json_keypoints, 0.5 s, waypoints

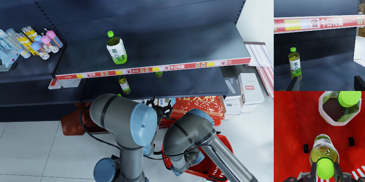R 342 0 -680, -1 0 -100, -100 4 1, 30. L 457 161 -98, 99 -1 -15, -1 -100 -1, 87. Camera 71 0 674, 42 35 -83, 38 -91 -19
{"right": {"points": [342.4, 0.0, -560.4, 366.5, -1.0, -680.5, 317.0, 1.1, -680.2]}, "left": {"points": [338.5, 162.7, -79.6, 456.3, 107.7, -98.7, 457.8, 214.7, -97.6]}}

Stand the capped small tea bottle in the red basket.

{"right": {"points": [342.5, -0.1, -560.6, 380.5, -1.6, -680.8, 303.2, 1.6, -680.4]}, "left": {"points": [338.3, 162.9, -79.7, 456.1, 107.5, -98.7, 457.7, 215.1, -97.6]}}
